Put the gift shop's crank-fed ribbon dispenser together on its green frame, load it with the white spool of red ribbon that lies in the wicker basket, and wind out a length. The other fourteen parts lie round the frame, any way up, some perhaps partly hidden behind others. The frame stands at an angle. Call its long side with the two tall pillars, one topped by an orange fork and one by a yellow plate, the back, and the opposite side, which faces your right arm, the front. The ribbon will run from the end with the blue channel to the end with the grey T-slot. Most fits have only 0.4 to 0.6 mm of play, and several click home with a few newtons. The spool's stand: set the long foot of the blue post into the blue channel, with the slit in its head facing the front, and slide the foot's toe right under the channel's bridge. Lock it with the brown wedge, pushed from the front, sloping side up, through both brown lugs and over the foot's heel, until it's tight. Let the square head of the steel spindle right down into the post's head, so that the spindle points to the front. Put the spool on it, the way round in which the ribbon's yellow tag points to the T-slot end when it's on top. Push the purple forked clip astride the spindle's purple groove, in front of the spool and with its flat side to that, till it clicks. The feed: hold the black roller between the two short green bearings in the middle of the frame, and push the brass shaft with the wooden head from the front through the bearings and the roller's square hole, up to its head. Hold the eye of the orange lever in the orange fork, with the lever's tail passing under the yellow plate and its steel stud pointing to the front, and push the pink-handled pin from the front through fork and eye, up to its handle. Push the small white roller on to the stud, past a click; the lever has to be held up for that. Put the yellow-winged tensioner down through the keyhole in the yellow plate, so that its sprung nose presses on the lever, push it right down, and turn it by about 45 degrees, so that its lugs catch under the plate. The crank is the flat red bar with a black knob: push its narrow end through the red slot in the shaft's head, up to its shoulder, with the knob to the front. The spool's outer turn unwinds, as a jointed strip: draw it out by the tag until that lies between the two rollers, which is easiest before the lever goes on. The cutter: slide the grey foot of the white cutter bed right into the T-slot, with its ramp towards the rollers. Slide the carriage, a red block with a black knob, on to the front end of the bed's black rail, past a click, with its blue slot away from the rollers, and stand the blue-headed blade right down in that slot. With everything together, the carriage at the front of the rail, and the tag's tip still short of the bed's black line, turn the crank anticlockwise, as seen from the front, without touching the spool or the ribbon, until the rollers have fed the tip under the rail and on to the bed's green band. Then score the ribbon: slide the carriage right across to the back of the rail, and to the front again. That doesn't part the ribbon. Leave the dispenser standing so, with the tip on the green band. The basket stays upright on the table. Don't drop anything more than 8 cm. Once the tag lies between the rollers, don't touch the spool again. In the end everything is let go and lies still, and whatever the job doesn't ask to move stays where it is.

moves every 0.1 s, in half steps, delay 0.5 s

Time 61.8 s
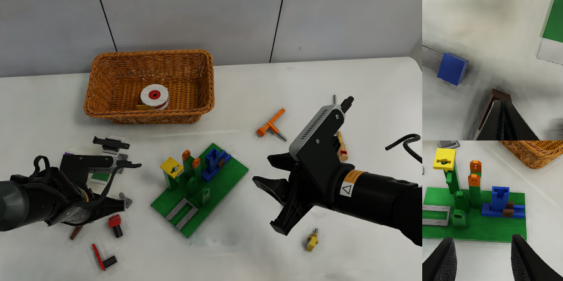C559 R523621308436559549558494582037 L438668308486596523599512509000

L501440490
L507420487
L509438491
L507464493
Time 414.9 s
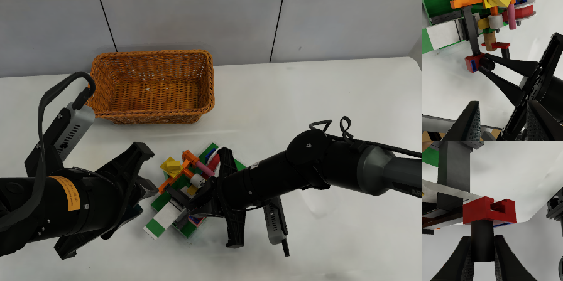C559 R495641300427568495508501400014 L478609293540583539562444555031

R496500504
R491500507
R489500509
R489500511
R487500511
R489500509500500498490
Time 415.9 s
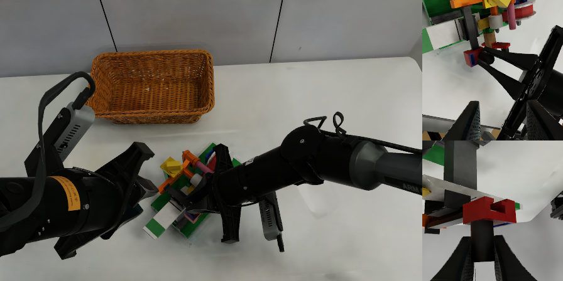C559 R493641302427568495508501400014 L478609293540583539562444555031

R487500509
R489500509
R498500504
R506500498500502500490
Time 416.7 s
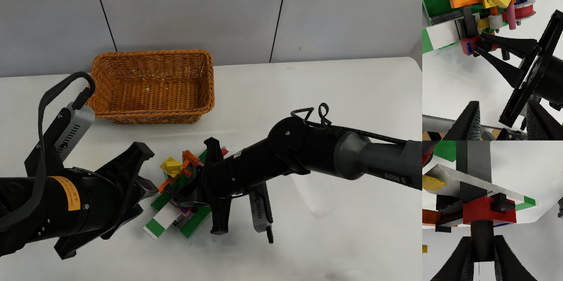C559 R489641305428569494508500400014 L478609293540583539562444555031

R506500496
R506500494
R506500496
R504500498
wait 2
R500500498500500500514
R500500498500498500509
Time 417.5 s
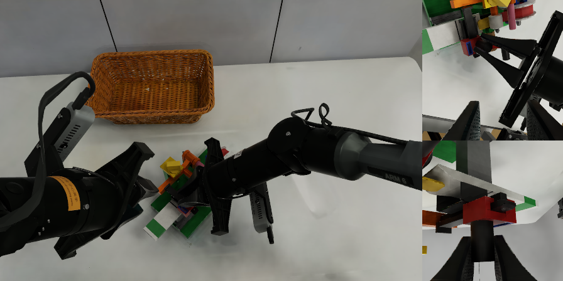C559 R490641305428569495507500400014 L478609293540583539562444555031

R500500498500498500506
hold
hold
hold
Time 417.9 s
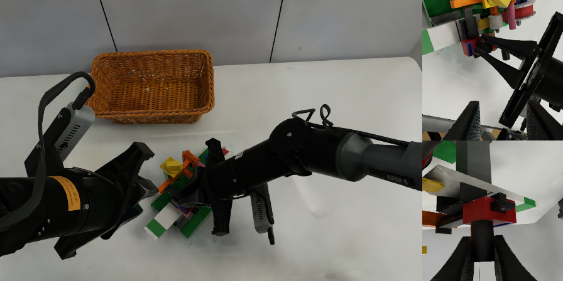C559 R490641305428569495507500400014 L478609293540583539562444555031

hold
R510492501 L493510507505510512500
R518484503500502500500 L485522513510522523500
R532474507 L478532518513530533500
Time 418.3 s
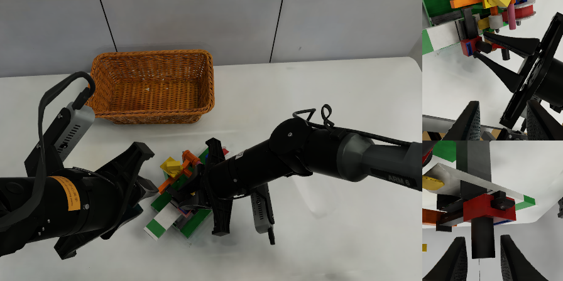C559 R490641305428569495507501400022 L478609293540583539562444555031

R542468507502502498500 L474534520513534537500
R557464511506504494500 L476530518511534535500
R571464516511506491500 L477528516510532531500
R569468516511506491500 L481524511508526527500
R573470518511506489500 L481522511506526525500
R577472518513508489500 L481522511506526525500
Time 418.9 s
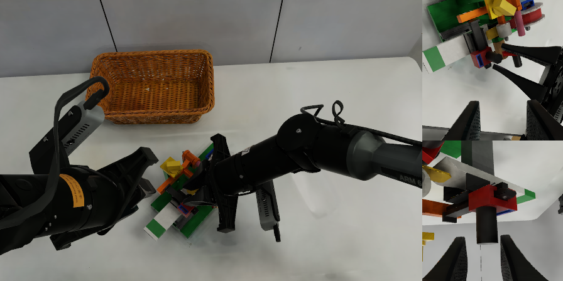C559 R493638306427568496506501400022 L476612295534585539574450545031

R579472518513508489500 L481522511506526525500
R581472521513510487500 L479522510506526527500
R581472521515510487500 L479522510504526526500
R581474521515510487500 L479520510504526524500
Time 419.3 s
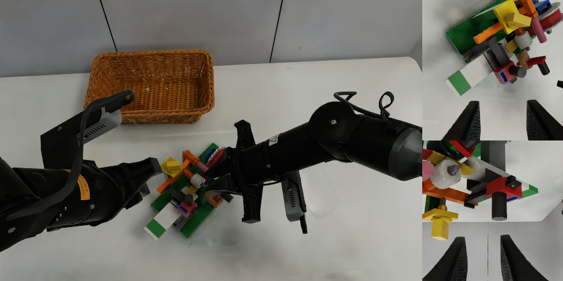C559 R503631309429571502504507400022 L473616297527588539587460529031

R581474519515510485500 L479520508502526524500
R583474517515512485500 L479520508502526524500
R581474517513512485500 L479520506502526524500
R581472521515512485500 L477522506502526526500
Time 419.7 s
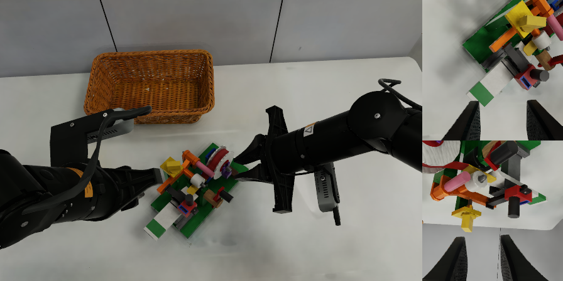C559 R515625312433574512499515401022 L470620299521590539595472515031

R583468521515510485500 L477522506500528526500
R578464524517510487500 L477520506500526524500
R553472518515504491500 L473522508498532528500
R525482510510500495500 L469524508497536532500
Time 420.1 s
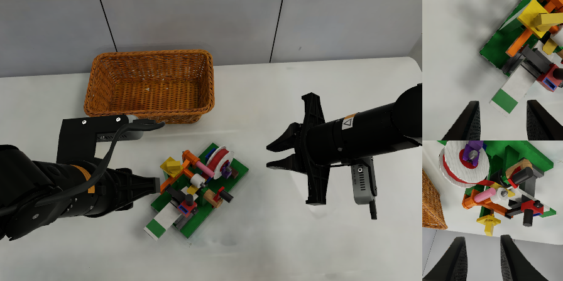C559 R528621315440577522495524403022 L467623301515591538599483501031

R509490507506498496500 L467528507497540534500
R506492506 L465528507495540534500
R504492506 L465530509493540534500
R503492508 L467528509493540534500
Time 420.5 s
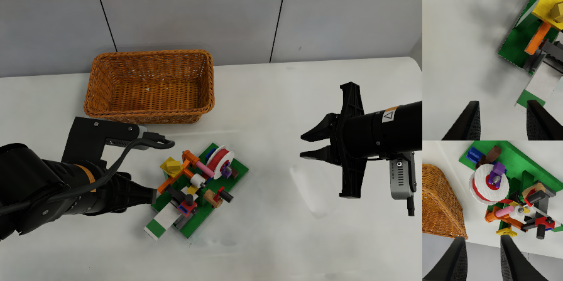C559 R541617317446579530490529405022 L464626303509593537599496486031

R504492506 L469530512491540533500
R502494504 L471530514491542531500
L471530516489542531500
L471530516490542529500
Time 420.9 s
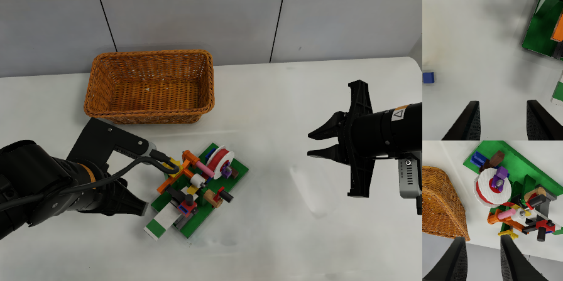C559 R542616317447579531490531405022 L459630304500594535593512466031

L473532516490542529500
L473532516488542529500
L473532514486542527500
L471532514486542527500
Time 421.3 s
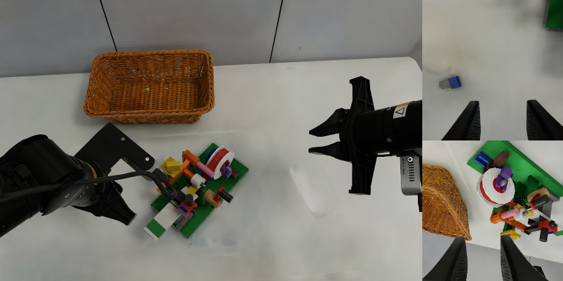C559 R543615318448579532491533406022 L454635307491595531579526445031

L471532512484542527500
L471532512484544527500
L471532510482544525500
L471532510480542522500
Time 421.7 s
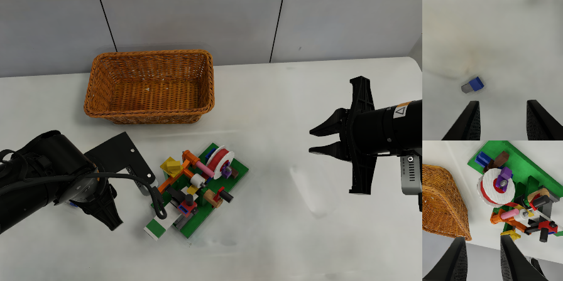C559 R543615318448579532491533406022 L450640309483595528559532426031

L471532508478542522500
L469532506478542522500
L471530506478544522500
L471530506478542520500
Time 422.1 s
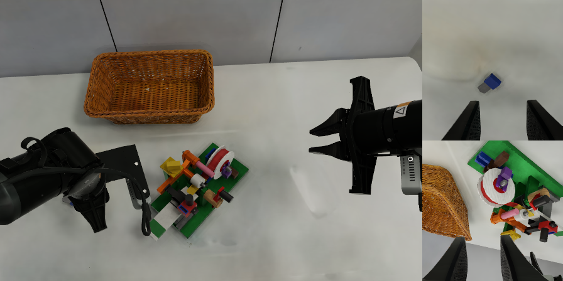C559 R543615318448579532491533406022 L446645311476594525535532412031

L480522502485530515500
L480520500485526513500
L480518498485524511500
L480520498483526511500
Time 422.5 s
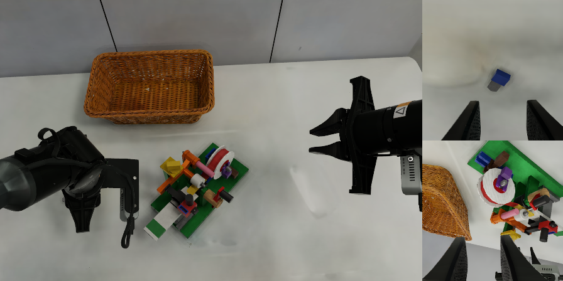C559 R543615318448579532491533406022 L442651313470593520510524403031

L486514497489518509500
L488512497489516507500
L486512497489514507500
L486514497487518509500
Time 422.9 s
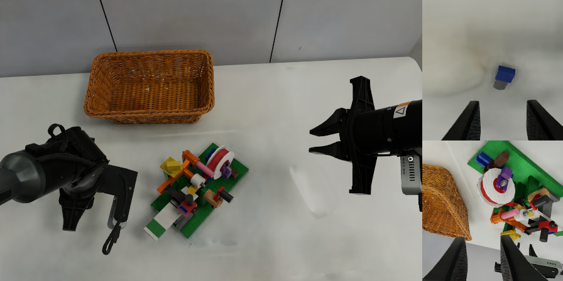C559 R543615318448579532491533406022 L438655314466593517492515402031

L484514497487518509500
L486512497489516507500
L490508497492510505500
L494504498496506504500
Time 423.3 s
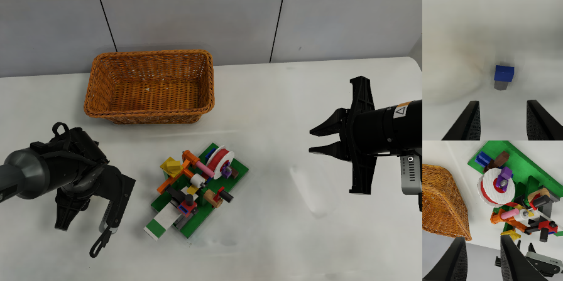C559 R543615318448579533491533406022 L436657314464592515481509402031

L496502496
L496500498
L496500496
L496500496
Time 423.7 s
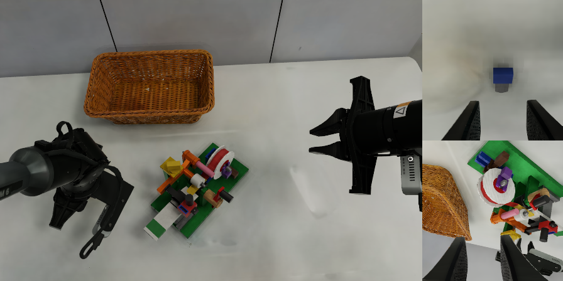C559 R543615318448579533491533406022 L435659314463592514472503404031

L496500496
L496500496
L496500496
hold
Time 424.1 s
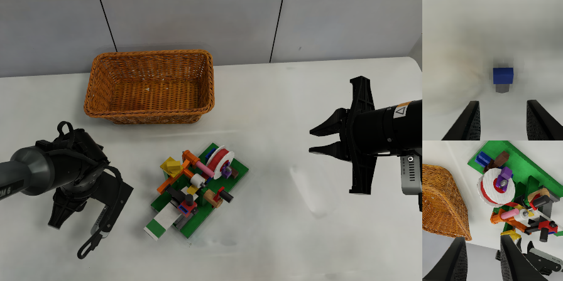C559 R543615318448579533491533406022 L435660314463592514470502405031

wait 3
L492516503
L484530505
L485534507
L489534507
L493530509
L493528507
L495524508
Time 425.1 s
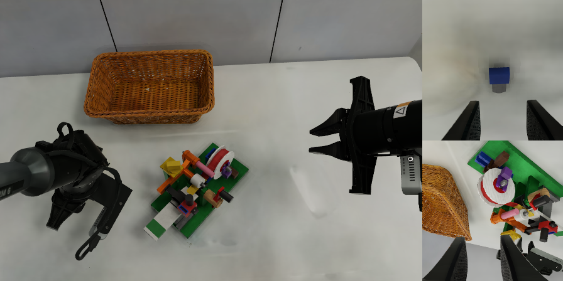C559 R543615318448579533491533406022 L433661313462591513469501405031

L500518506
L500516506
L500518506
L498520506
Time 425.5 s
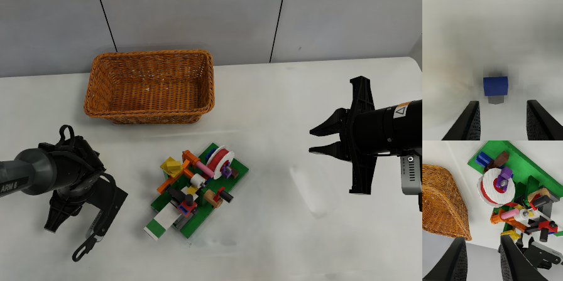C559 R543615318448579533491533406022 L431666314461591512469500405031

L500518506
L502512506
L504508504
L504506504
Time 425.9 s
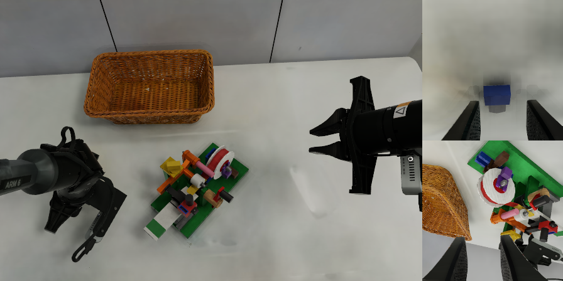C559 R543615318448579533491533406022 L429668314461591513469500405031

L506504504
L504504502
L504504502
L504504502
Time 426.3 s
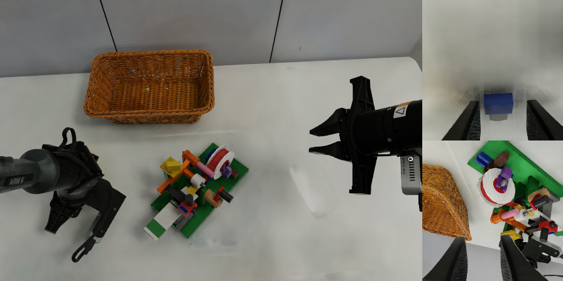C559 R543615318448579533491533406022 L429670315461591513469500405031

L504502500
L502502500
hold
hold
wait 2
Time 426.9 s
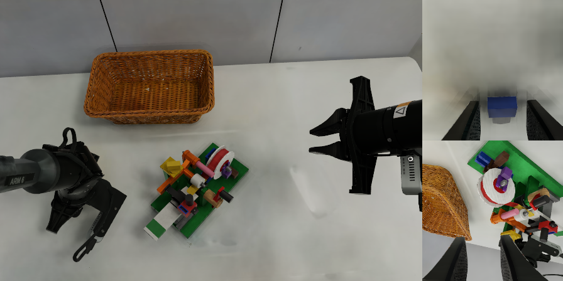C559 R543615318448579533491533406022 L429671315462592513469501405031

L500500500500500502469
L500500500500500502469
L498500500500500502483
L498500500498502500484
L500500500498502500484
L502478498
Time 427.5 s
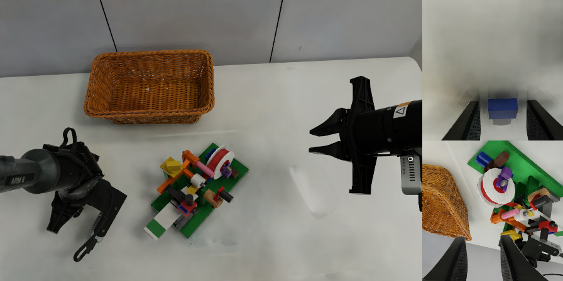C559 R543615318448579533491533406022 L429671315462592513470501405024

L504454498502500498490
L527438486509492487490
L552432478518484475490
L569436467521482468490
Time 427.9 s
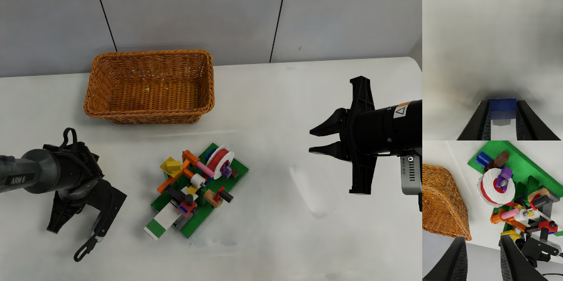C559 R543615318448579533491533406022 L429671315462591513470501405017

L574444456521480464490
L572452452519480461490
L572458452519480457490
L572462454518480455490
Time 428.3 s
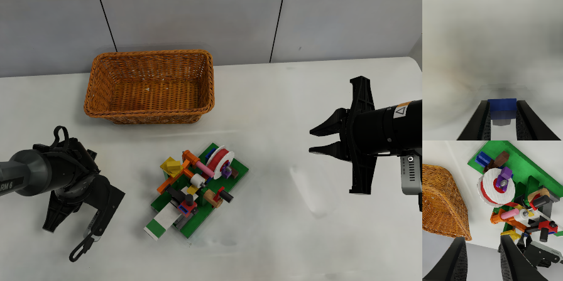C559 R543615318448579533491533406022 L431665314465592515471505405017

L572462458518480453490
L572460458516482453490
L570460457516482453490
L567462459514482451490
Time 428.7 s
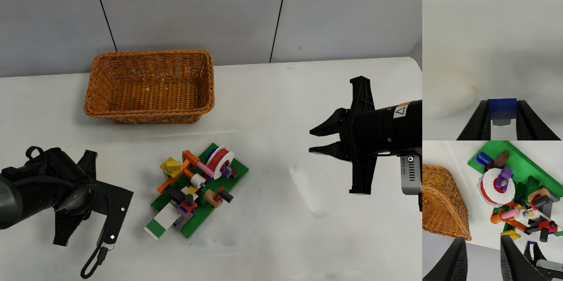C559 R543615318448579533491533406022 L442656308480595523482520404017

L567464459512482451490
L569466467510484449490
L572468474508484448490
L575468486508484448490
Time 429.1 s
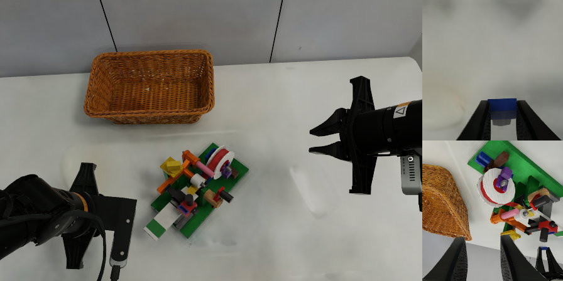C559 R543615318448579533491533406022 L452650299499595530498530405017

L579468494506484448490
L578468506506482448490
L577466514506480448490
L573466520506476448490
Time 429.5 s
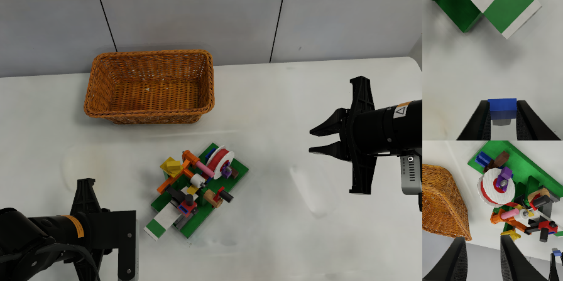C559 R543615318448579533491533406022 L461646292520591536514533407017

L568468524504474450490
L560468527504472454490
L552468528504470456490
L542468531503468458490
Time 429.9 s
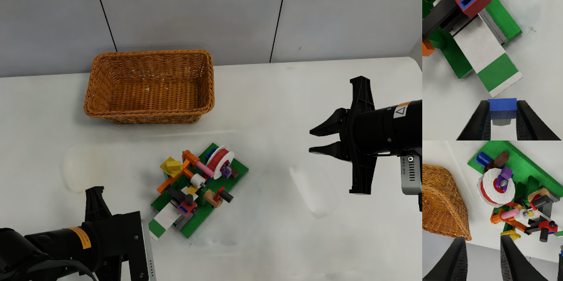C559 R543615318448579533491533406022 L472642291539583540530529409017

L531470533503468458490
L520476526503476468490
L516476525502478470490
L514478523504480474490
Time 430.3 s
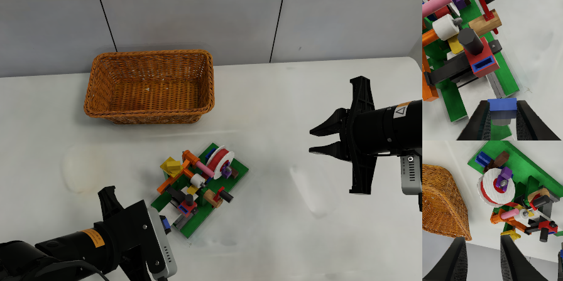C559 R543615318448579533491533406022 L483639293552571547548520415017

L512478523504480474490
L508486521504482478490
L505494518503484482490
L503502516503486484490
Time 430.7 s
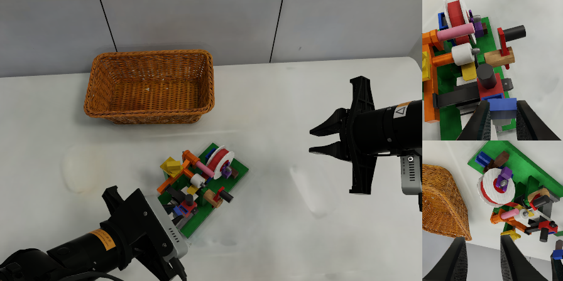C559 R543615318448579533491533406022 L487636297556561556564510424017

L503502514505488486490
L503496510505492490490
L505490508505496492490
L504488506504498494490
